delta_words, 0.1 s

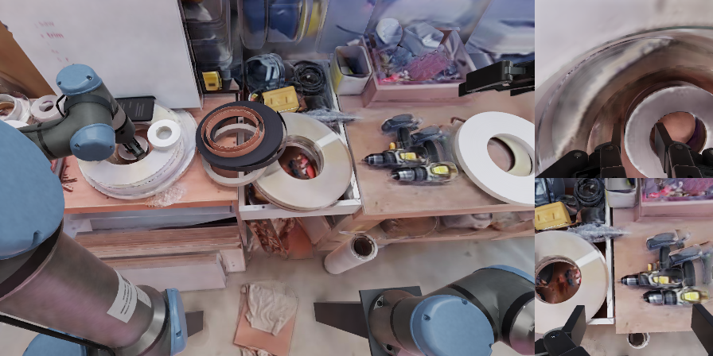R 388 351 330, -3 89 46, 100 1 5, 87. L -372 738 411, 0 100 0, -70 0 72, 30. Camera 762, 3 91 41, 100 -3 0

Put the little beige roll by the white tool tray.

L right 1 up 1 tipaway 0 open 9
